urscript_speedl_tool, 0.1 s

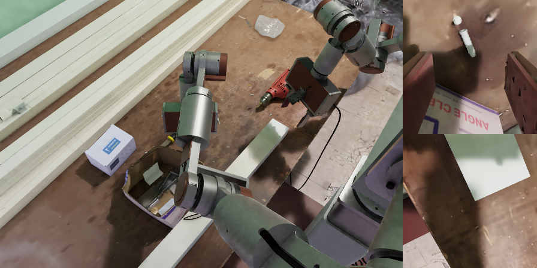R 284 785 617, -23 97 -10, -42 0 91, 78. L -30 850 544, 0 99 -17, 100 0 0, 38. Camera 914, 0 82 57, 100 0 0

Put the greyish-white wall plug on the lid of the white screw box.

speedl(in_tool([0.000, 0.000, 0.000, 0.00, 0.00, 0.00]), a=5) # right
rq_move(24) # right
speedl(in_tool([0.005, 0.001, 0.019, 0.01, 0.16, 0.08]), a=5) # left
rq_move(157) # left
